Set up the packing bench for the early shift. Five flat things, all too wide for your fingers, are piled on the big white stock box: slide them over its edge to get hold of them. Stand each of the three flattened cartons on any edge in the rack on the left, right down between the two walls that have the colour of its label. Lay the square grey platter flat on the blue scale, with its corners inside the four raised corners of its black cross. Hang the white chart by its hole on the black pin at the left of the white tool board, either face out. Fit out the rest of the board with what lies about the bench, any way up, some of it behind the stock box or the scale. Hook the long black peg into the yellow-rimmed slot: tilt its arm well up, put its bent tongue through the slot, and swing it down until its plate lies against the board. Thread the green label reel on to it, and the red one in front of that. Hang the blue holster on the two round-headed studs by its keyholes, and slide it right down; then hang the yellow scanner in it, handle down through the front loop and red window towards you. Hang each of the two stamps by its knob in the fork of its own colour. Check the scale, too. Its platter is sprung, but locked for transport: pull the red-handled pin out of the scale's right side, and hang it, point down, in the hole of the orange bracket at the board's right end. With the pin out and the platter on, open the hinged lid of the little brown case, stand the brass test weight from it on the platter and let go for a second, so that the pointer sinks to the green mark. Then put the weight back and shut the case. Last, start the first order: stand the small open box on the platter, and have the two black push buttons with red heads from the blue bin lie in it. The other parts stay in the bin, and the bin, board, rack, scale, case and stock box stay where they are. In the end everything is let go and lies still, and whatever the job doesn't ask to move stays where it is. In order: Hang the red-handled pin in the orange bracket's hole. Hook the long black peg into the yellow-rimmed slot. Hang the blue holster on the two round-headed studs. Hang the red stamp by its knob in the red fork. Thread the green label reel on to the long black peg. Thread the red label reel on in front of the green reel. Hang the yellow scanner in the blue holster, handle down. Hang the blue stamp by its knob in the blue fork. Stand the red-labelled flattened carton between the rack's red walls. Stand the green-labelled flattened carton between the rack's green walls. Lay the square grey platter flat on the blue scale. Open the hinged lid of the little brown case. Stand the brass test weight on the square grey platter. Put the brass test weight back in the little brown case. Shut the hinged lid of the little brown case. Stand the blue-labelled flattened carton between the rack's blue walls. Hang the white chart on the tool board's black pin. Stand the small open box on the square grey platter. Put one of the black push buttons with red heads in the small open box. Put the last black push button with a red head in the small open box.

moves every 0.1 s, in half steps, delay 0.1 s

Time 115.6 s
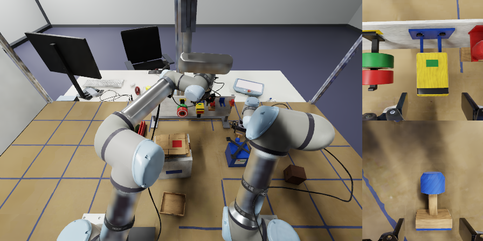C547 R609729423504600502412503547072 L531662431500596529600500500069

R496516498500500500460
R496508498500500500460
R496506498500500500460
R496504498
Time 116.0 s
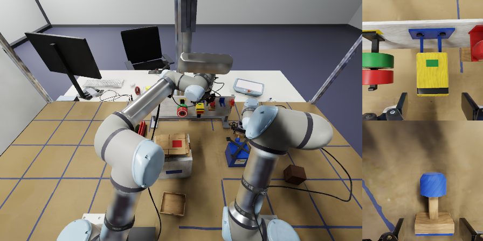C547 R609731423504600502412503547066 L531662431500596529600500500069

R496502498500500500460
R499502497500500500460
R497500496500500500460
R497500496499500502460
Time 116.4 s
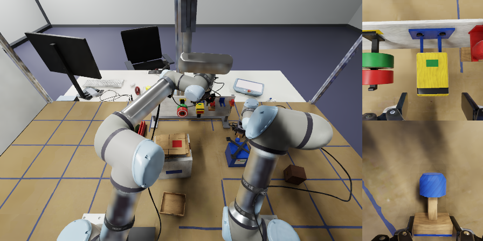C547 R609731423504600503412503547046 L531662431500596529600500500069

hold
hold
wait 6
R499476497 L505490480503500499487
R499454497 L508478462507500499487
